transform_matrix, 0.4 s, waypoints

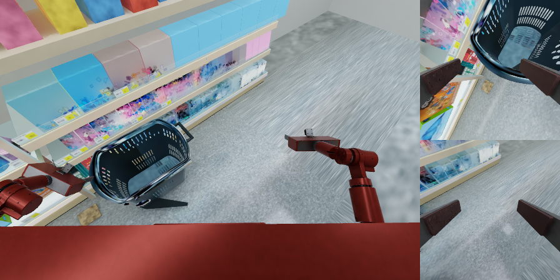R 599 -412 549, 73 -2 -69, 0 -100 2, 94. L 437 552 519, 53 5 -85, -36 -89 -27, 94. Base. Camera 114 -1 1241, 56 0 -83, -1 -100 0
right matrix: 0.687 -0.001 0.727 0.599 0.015 -1.000 -0.015 -0.412 0.727 0.022 -0.687 0.549; gripper: 0.094
left matrix: 0.769 -0.364 0.525 0.437 -0.452 -0.891 0.046 0.552 0.451 -0.273 -0.850 0.519; gripper: 0.094
base: 0.000 0.000 0.000

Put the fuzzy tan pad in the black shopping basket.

right matrix: 0.686 0.000 0.728 0.599 0.015 -1.000 -0.014 -0.412 0.728 0.020 -0.686 0.549
left matrix: 0.720 -0.594 0.359 0.363 -0.670 -0.730 0.136 0.642 0.181 -0.339 -0.923 0.487
base: 0.000 0.000 0.001
